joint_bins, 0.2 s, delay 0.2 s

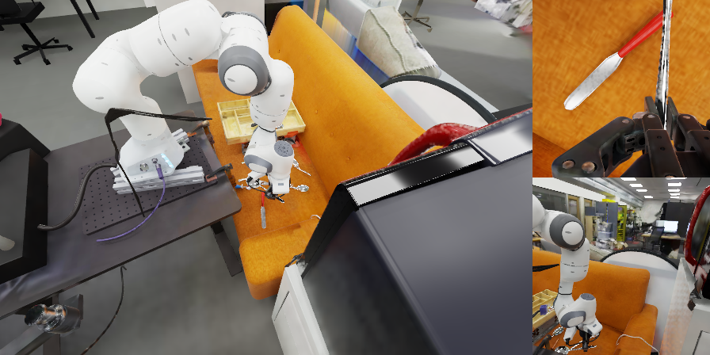R joints -30 66 3 -123 12 186 26, 369 -184 106, -4 7 -100, 93 36 -1, 11. Camera 78 -663 1038, 27 52 -81, 89 -46 0

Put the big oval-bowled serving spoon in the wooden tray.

128 128 128 128 129 128 128 0
